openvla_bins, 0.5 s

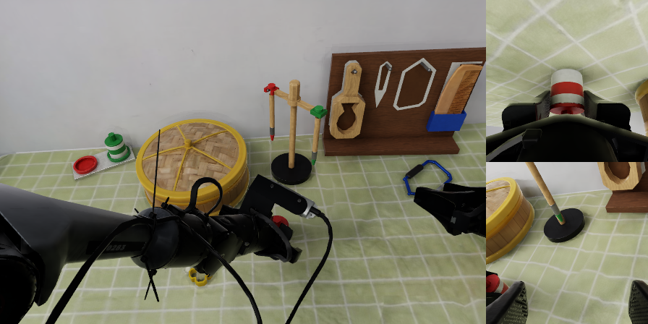R 271 44 480, -48 -25 84, 87 -6 48, 58. L 59 115 599, 49 10 86, -77 -41 49, 40. Camera 539, -7 -71 -70

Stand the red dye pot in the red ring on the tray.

128 128 128 128 128 128 149 108 116 112 129 122 124 73
